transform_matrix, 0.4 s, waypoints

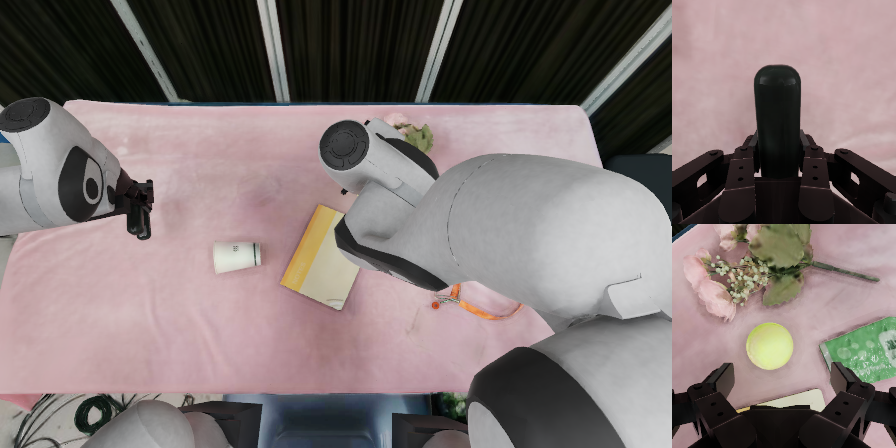R 539 -70 121, 31 -18 -93, -57 -82 -3, 85. L 464 428 95, 1 0 -100, -29 96 -1, 28. Camera 152 -16 868, 36 2 -93, 6 -100 0
right matrix: 0.761 -0.567 0.314 0.539 -0.537 -0.823 -0.185 -0.070 0.363 -0.028 -0.931 0.121; gripper: 0.085
left matrix: -0.957 -0.291 0.014 0.464 -0.291 0.957 -0.001 0.428 -0.014 -0.005 -1.000 0.095; gripper: 0.028

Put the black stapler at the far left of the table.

right matrix: 0.851 -0.343 0.398 0.535 -0.310 -0.939 -0.148 -0.042 0.424 0.002 -0.905 0.070
left matrix: -0.957 -0.291 0.004 0.449 -0.291 0.957 -0.003 0.428 -0.003 -0.004 -1.000 0.035; gripper: 0.000
